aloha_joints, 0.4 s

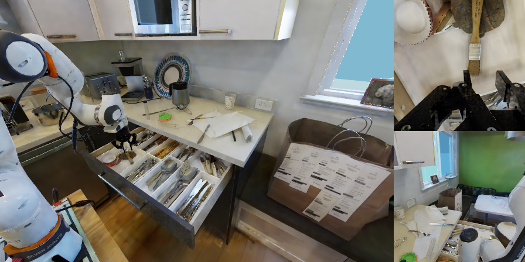R joints 8 9 24 -139 -7 147 139, 415 261 -52, 0 -1 -100, 98 -22 0, 37. Camera 143 -556 535, 62 58 -53, 67 -74 -2
[0.141, 0.151, 0.413, -2.423, -0.121, 2.567, 2.428, 0.42]

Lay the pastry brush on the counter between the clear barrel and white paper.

[0.143, 0.171, 0.419, -2.405, -0.129, 2.571, 2.435, 0.42]
